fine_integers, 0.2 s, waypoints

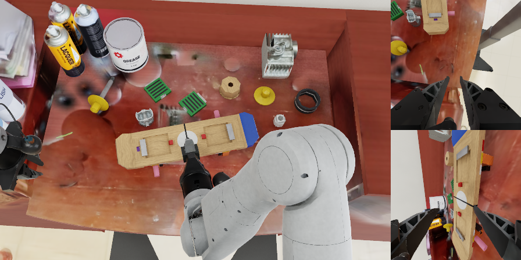R 402 20 90, 86 22 -47, -45 -12 -88, 81. L 311 358 181, 0 -17 -98, -99 -17 3, 28. Camera 103 -12 972, 38 2 -93, 6 -100 0
40184,2040,8984,-17070,13209,-8025,8062,31087,35817,18090,22971,-19336,1693,2832

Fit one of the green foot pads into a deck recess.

39816,1814,8786,-17221,13259,-8000,7981,31084,35805,18086,22956,-19339,1705,2882
